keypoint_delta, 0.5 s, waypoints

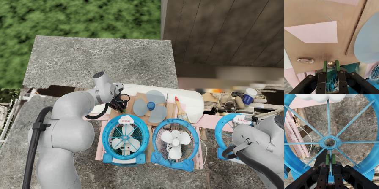R 530 985 241, 0 100 -1, 97 0 -23, 4. L -138 1128 514, 31 93 -21, 94 -32 -5, 18. Camera 1209, 0 87 49, 100 0 0

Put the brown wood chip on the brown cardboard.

R500500500504500499495500501 L499510502515497500477508503
